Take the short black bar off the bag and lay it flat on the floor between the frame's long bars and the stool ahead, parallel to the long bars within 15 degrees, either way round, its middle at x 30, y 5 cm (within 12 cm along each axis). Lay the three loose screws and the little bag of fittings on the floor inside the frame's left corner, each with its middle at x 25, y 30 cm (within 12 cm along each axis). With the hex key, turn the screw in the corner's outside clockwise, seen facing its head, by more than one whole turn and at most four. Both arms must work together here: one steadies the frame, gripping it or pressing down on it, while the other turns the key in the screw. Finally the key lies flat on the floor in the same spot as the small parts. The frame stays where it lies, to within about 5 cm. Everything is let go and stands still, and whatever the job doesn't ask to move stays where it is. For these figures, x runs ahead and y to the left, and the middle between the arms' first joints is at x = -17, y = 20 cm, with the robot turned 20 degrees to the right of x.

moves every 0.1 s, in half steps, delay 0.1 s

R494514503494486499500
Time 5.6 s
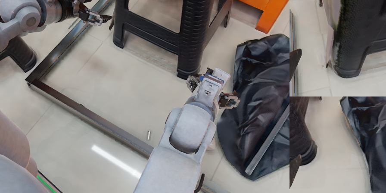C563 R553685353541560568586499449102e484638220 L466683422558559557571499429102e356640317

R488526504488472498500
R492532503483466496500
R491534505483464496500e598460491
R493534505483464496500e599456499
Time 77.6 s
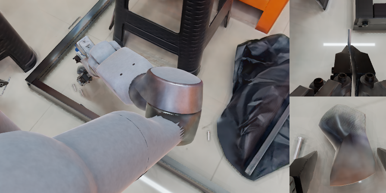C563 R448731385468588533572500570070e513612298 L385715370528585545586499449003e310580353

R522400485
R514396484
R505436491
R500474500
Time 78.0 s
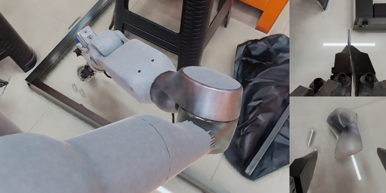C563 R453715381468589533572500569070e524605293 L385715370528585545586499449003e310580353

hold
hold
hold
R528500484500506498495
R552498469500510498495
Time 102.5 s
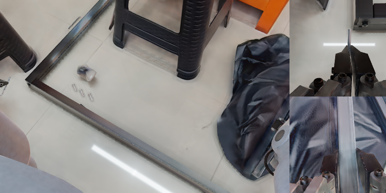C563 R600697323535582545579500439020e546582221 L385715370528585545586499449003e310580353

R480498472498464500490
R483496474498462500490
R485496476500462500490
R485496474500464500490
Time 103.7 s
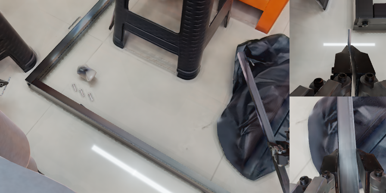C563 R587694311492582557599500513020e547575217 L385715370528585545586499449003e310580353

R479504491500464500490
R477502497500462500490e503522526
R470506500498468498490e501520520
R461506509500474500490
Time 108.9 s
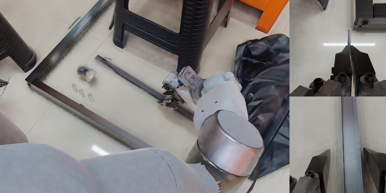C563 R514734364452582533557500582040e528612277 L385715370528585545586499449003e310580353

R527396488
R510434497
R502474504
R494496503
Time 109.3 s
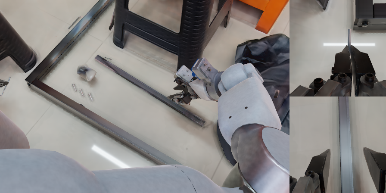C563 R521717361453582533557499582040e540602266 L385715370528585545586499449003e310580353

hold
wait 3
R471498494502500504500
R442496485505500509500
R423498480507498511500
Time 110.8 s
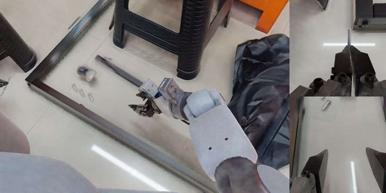C563 R488715353438567540554500584046e538608253 L385715370528585545586499449003e310580353

R425496479507498511500e482524472
R425496481508500513500
R427498481507500511500
R433498480506498511500
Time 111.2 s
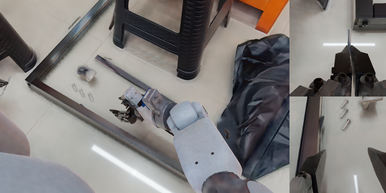C563 R475715349433561543554500584050e535612249 L385715370528585545586499449003e310580353

R454498486505498507500
R463498491505500505506
R463498493505500505506
R464500488
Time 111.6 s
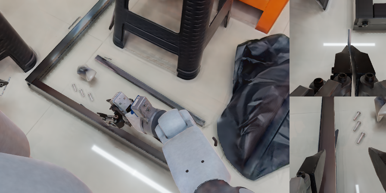C563 R464714346429555545553499584053e533614246 L385715370528585545586499449003e310580353

R471500492502498504500
R475498495
R481500496502500504500
R481500496
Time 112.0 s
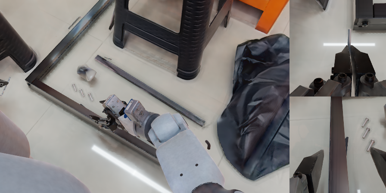C563 R459714345428552545553500585055e532616246 L385715370528585545586499449003e310580353

R483502496
R483500496502500502500
R483500496
R488502498
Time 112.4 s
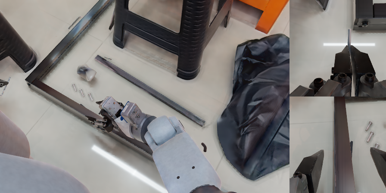C563 R456714344427551546553499585055e531616245 L385715370528585545586499449003e310580353

R494500501
hold
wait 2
R487528508500498500500 L508508499502498514498
R474554515 L514518496506498528498
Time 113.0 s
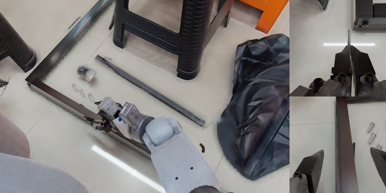C563 R455714344427550546553499585055e530617246 L384716370525586545586501449003e310581352

R479544509 L526508497504498516498
R487548508 L522510497502498516498
R484554514 L514516498503498524498
R479544511 L522512497504498516498
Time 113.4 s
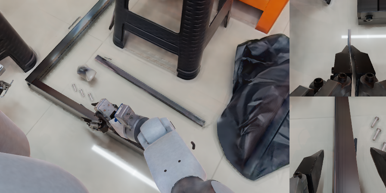C563 R451723347426550546552499585055e525622251 L386719369510588547585517450003e312593347

R494524501498500500460 L518514500505498520498
R504508499500500500460 L516520496506498529498
R502502500500500500460 L528520494506496531498
R500500500500500500473 L524522497506496531498
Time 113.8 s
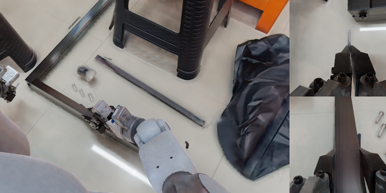C563 R449727348426550545552500585027e521625254 L389721368496587550582531452003e317605342

R500500502500500500473 L516514500502498518498
R500500502500500500473 L507514507501500508498
L500514512503500508498e513520476
L501516510501498506498e515522472
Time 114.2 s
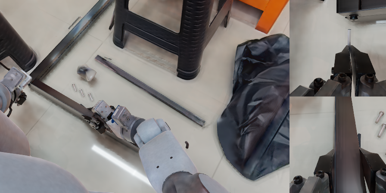C563 R449727348426550545552500585028e521625254 L392725368483584552577545454003e326618337

L497516506501498506498
L497514510
L501512508501500506498
L501512508
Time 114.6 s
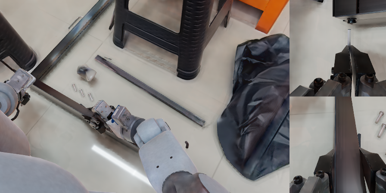C563 R449727348426550545552500585028e521625254 L392728370479583552575548454003e329621333

L502508504
Le503506490
Le503504490
hold
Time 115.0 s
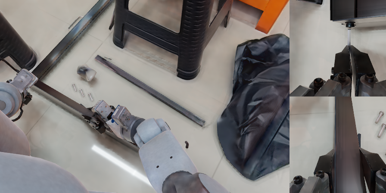C563 R449727348426550545552500585028e521625254 L393729371478582553574549454003e330623333

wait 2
L500502502
L503502506
L503502506
L503500506
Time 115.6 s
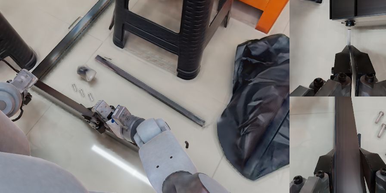C563 R449727348426550545552500585028e521625254 L392729371478582552574549454003e330623332

hold
L502500504
L501502504e503504490
L501502504e502504488
hold
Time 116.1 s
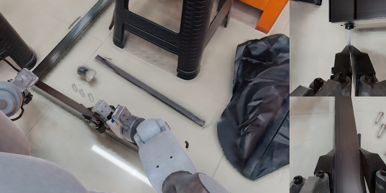C563 R449727348426550545552500585028e521625254 L393729371478582552574549454003e330623332

L498502502
hold
hold
hold
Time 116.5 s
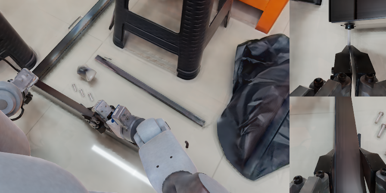C563 R449727348426550545552500585028e521625254 L393730372478582552574549454003e330623331

L500500502
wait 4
L500500500
L500500498
L498498496
L498498496
L499496496
L501496496
L502498498
hold
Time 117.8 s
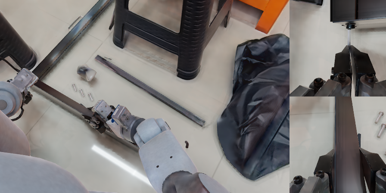C563 R449727348426550545552500585028e521625254 L393729371478582553574549455003e330623331

L502500500
L502502500
Le503504490
L502502500e503504490
L500502500
hold
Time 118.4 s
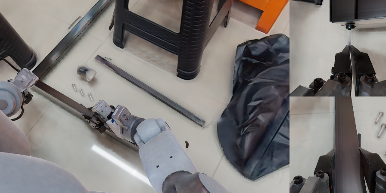C563 R449727348426550545552500585028e521625254 L393730371478582552574549455003e330623330

hold
L500502502
hold
hold
hold
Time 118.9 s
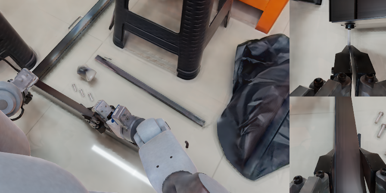C563 R449727348426550545552500585028e521625254 L393730372478582552574549454003e330623330

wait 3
L500498498
L498498496
L499496492
L498492488
L498496488
L499500492
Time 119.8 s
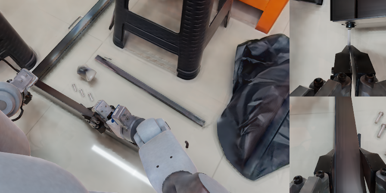C563 R449727348426550545552500585028e521625254 L393729371478582553575549455003e330623329

L497502494
L497502494
L497502494
L497502494
L497500494
L499500496
hold
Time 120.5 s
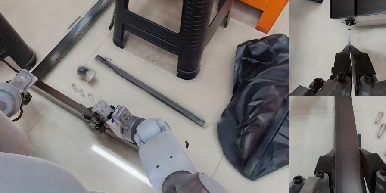C563 R449727348426550545552500585028e521625254 L392729370478582553575549455003e330623329

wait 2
L502500504
L505500507
L505500509
L503500506
L501502504
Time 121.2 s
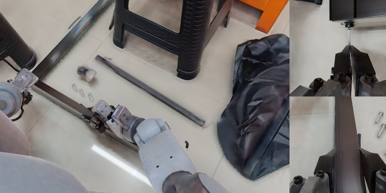C563 R449727348426550545552500585028e521625254 L393729371478582553574549454003e330623329

L501502504
L501502504
L501502504
L501502504
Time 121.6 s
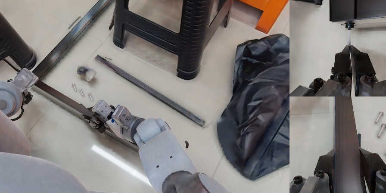C563 R449727348426550545552500585028e521625254 L393729371478582552574549454003e330623329

L501502504
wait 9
L500500500
L498500498
L498500496
L499496496
L499494496
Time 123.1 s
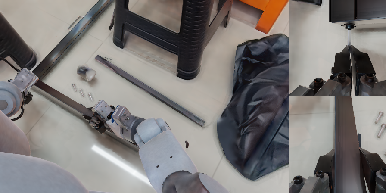C563 R449727348426550545552500585028e521625254 L393729371478582552575549455003e330624329

L500496498
L500498500
L498500500
L498502502
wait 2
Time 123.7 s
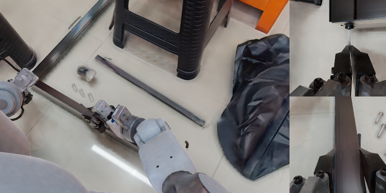C563 R449727348426550545552500585028e521625254 L393729371478582552575549454003e330623329

L500502502
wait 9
L500500498
L498500496
L495500493
L495500491
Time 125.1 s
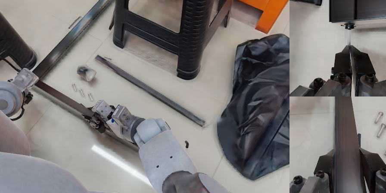C563 R449727348426550545552500585028e521625254 L393729372478582553575549455003e330624329

L495500491
L495500491
L495502493
L495502493
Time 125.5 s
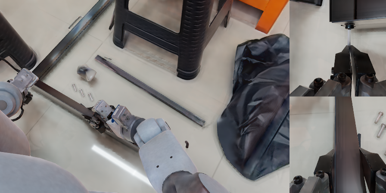C563 R449727348426550545552500585028e521625254 L393729371479582553575549455003e330623329

L495502493
L493502493
L495502493
L497502494
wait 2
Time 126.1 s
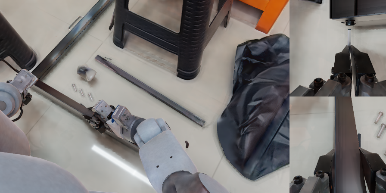C563 R449727348426550545552500585028e521625254 L392729371478582553574549455003e330623329

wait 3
L501500504
L503500508
L503500508
L503500508
L503502506
L503502506
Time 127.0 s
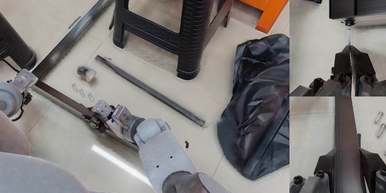C563 R449727348426550545552500585028e521625254 L392730371478582552574549454003e330623329

L501502506
L499502504
L499502504
L499502504
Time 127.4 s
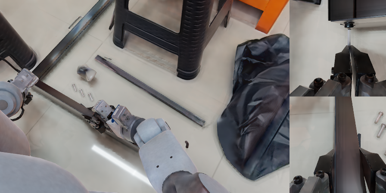C563 R449727348426550545552500585028e521625254 L393730371478582552574549454003e330624329

L499500504
L501500504
L501500504
L501500504
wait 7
L500498500
hold
L500498498
L498498496
L499496496
L501494496
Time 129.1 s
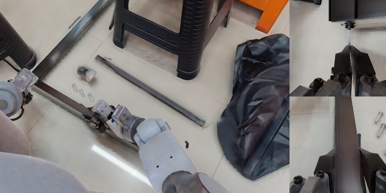C563 R449727348426550545552500585028e521625254 L392730372478582552575549454003e330623330

L501496496
L500500498
hold
L498502500
hold
L498504500
hold
L500504500
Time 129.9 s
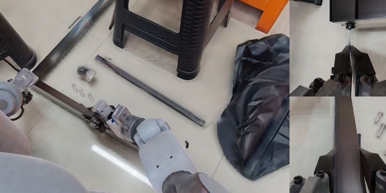C563 R449727348426550545552500585028e521625254 L393730372478582553574549454003e330623330

L500502502
hold
hold
hold
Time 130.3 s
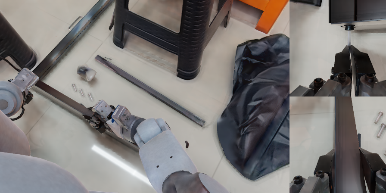C563 R449727348426550545552500585028e521625254 L393730372478582553575549454003e330624330

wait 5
L500502502498498502498
L500500502
L500500502498496502498
L500500500496496502498
L500498502494496503498
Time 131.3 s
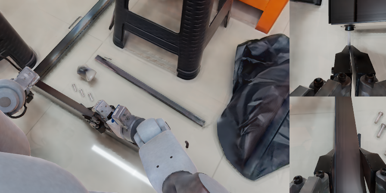C563 R449727348426550545552500585028e521625254 L393730372477583551575549455003e331624330

L502498502495496505498
L502498502495496505498
L502496502492494503498e510504517
L502496502490494503498e509500525
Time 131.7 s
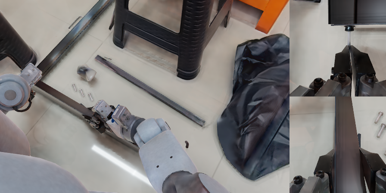C563 R449727348426550545552500585028e521625254 L393730372472585546575549455003e333626330

L504496501490496503498
L504496501492494501498
L504496501490494499498
L504496501490494499498e505490542
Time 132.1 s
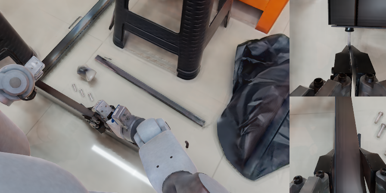C563 R449727348426550545552500585028e521625254 L393730372469587538576547454003e335626334

L504494503490494499498e507486554
L507494505490498501498
L506494503492498499498
L507496505494498499498e503484542
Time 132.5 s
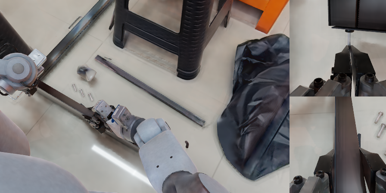C563 R449727348426550545552500585028e521625254 L393729372467590529577543454003e336624341

L504496503e503484538
L505496505
L504496501
L504498501
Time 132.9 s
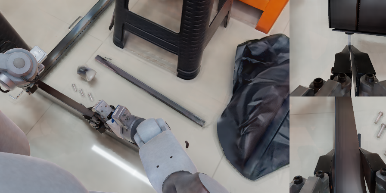C563 R449727348426550545552500585028e521625254 L394729372468591527578542453003e336622345

L504498501
L502498502
L502498502
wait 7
L502500500500500500523
L502500500500500500523
L499502496498500500519
L495504493498500500506
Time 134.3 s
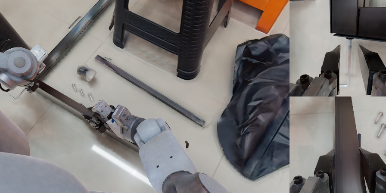C563 R449727348426550545552500585028e521625254 L395728373468591528578542453020e337622345

L495504495
L498502496
hold
hold
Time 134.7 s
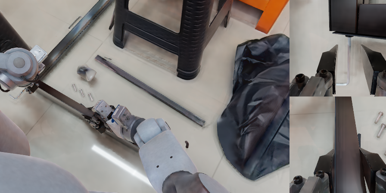C563 R449727348426550545552500585028e521625254 L394729373468591527578542453025e335621345

L495504495506504487500
L493506491513506474500
L483506478514508470500
L489506477514510470500e444446503
L489504479506506483500
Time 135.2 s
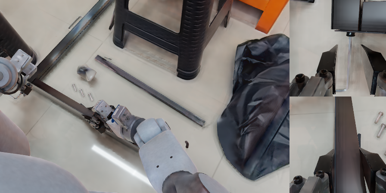C563 R449727348426550545552500585028e521625254 L394729373484592536583533454025e328615345

L491506481506506485500
L499504490513508474500
L486508482508506483500
L486506486494504483500
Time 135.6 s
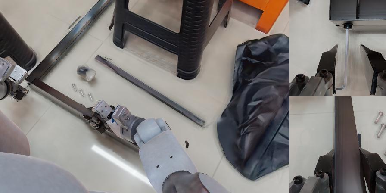C563 R449727348426550545552500585028e521625254 L394730371501589545585523452025e321608345

L501500496485502474500
L495496507484502472500
L501496504484502470500
L496500502482502470500
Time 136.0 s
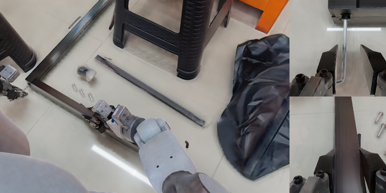C563 R449727348426550545552500585028e521625254 L393730369518591537586504449025e316598348

L495500505482502470500
L491500507490500483487
L489502507500500498487
L500500500500500500491
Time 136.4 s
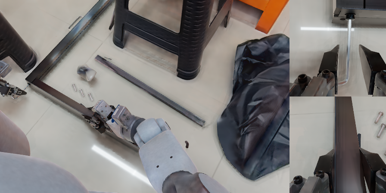C563 R449727348426550545552500585028e521625254 L393730369535590526584482449022e313589352

hold
hold
hold
hold
L502500500500500500487
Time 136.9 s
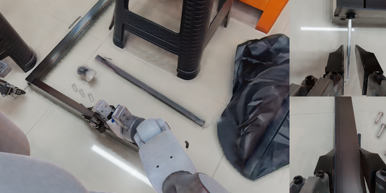C563 R449727348426550545552500585028e521625254 L393730369535590526584482449013e313589352

L500500500500500500487
L500500502500500500493
hold
hold
